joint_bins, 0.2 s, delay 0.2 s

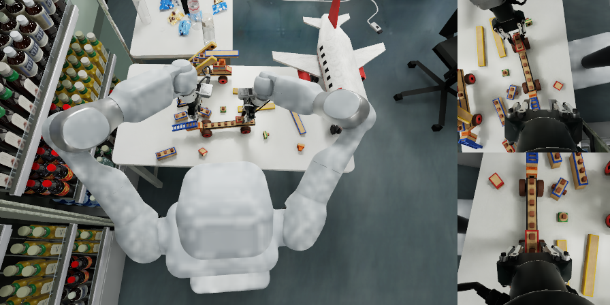R joints 56 61 -111 87 62 -20 -46, 512 -118 95, -1 26 -97, 100 3 0, 31. L joints -78 -74 113 -94 -65 25 57, 476 78 235, 3 -4 -100, -98 22 -4, 41. Camera -27 -25 1216, 32 -1 -95, -6 -100 -1

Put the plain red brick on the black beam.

127 128 128 128 128 128 129 0 128 128 128 128 128 128 128 117
